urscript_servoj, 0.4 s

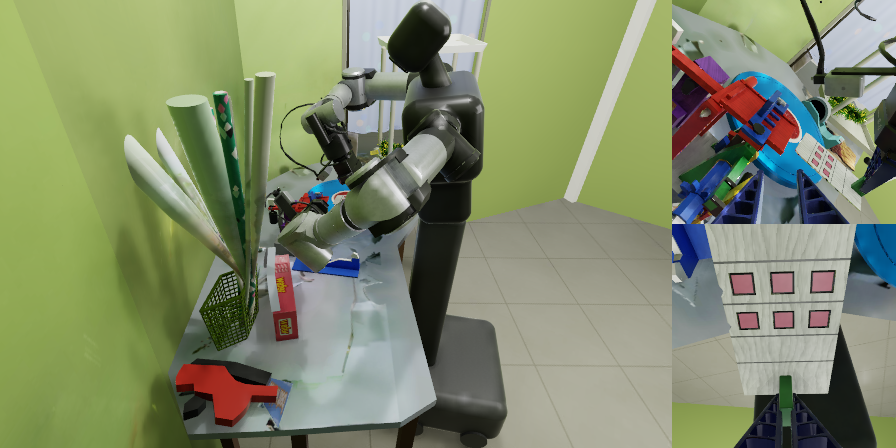R joints -90 -32 72 -96 -112 89 -2, 195 3 226, -42 1 -91, -8 -100 2, 8. L joints -49 88 -82 -99 14 -53 1, 328 155 254, 21 -95 -21, -64 -30 70, 23. Camera 58 1124 886, 17 -81 -57, -98 -20 0
servoj([-1.5792, -0.5642, 1.2531, -1.6811, -1.9521, 1.5561, -0.0263]) # right
rq_move(236) # right
servoj([-0.8615, 1.5348, -1.4247, -1.7240, 0.2447, -0.9198, 0.0147]) # left
rq_move(197) # left

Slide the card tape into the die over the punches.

servoj([-1.6627, -0.4558, 1.2472, -1.4648, -2.0210, 1.6451, -0.2007]) # right
rq_move(255) # right
rq_move(195) # left
